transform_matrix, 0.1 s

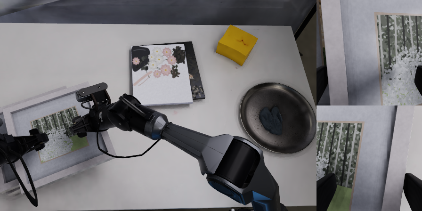R 295 151 123, 24 49 -84, 47 -81 -35, 80. L 231 321 129, 43 -15 -89, 26 -92 28, 100. Camera 1 3 860, 42 -6 -91, -5 -100 4
right matrix: 0.851 0.470 0.235 0.295 0.312 -0.812 0.494 0.151 0.423 -0.347 -0.837 0.123; gripper: 0.080
left matrix: 0.867 0.261 0.425 0.231 0.353 -0.923 -0.154 0.321 0.352 0.283 -0.892 0.129; gripper: 0.100

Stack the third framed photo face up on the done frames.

right matrix: 0.809 0.544 0.221 0.288 0.346 -0.746 0.569 0.213 0.475 -0.385 -0.792 0.151; gripper: 0.078
left matrix: 0.860 0.264 0.437 0.237 0.378 -0.904 -0.199 0.346 0.343 0.336 -0.877 0.135
